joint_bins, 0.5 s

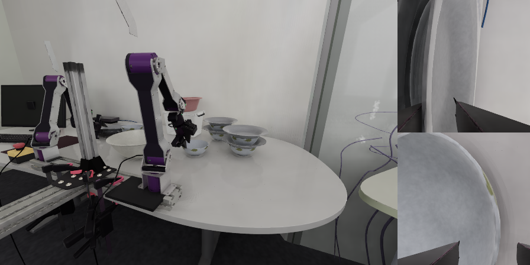R joints 13 79 38 -19 9 106, 309 -248 80, 50 -3 -87, -86 8 -50, 36. L joints 25 117 38 57 10 -86, 437 463 67, 90 24 -35, 34 9 94, 18. Camera -372 -583 348, 90 36 -27, 37 -93 0

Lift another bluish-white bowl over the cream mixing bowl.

126 144 127 145 128 125 0 128 128 128 128 128 128 52
